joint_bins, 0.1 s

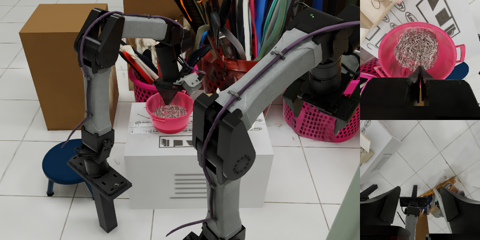R joints -11 85 110 -87 -5 -10, 274 -261 307, 49 0 -87, 2 -100 1, 87. L joints 4 99 78 -70 16 88, 304 229 95, -1 -28 -96, -99 -10 4, 1. Camera -389 -486 806, 57 54 -62, 69 -72 0

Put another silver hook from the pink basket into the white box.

128 128 128 128 128 128 255 128 128 128 128 128 128 0
